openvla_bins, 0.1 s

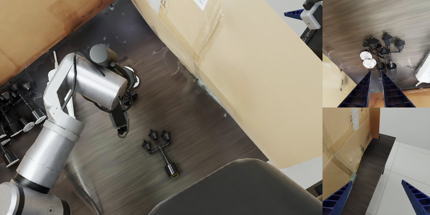R 267 -178 844, -66 -35 66, 59 -79 18, 103. L -119 -62 961, 6 1 100, -96 28 6, 24. Camera 1013, 0 -23 -97

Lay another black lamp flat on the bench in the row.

128 128 128 128 128 128 255 125 127 129 127 124 112 58
